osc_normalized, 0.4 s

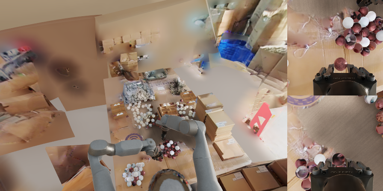R 574 -146 71, -1 0 -100, 85 -53 0, 36. L 378 -81 83, 0 -34 -94, 8 -94 34, 36. Camera -51 68 1310, 70 -4 -71, -8 -100 -2

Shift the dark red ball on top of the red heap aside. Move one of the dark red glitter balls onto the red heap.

[0.018, 0.009, -0.019, 0.001, -0.004, 0.062, 0.51, 0.038, -0.116, -0.017, -0.033, 0.002, 0.009, 0.51]
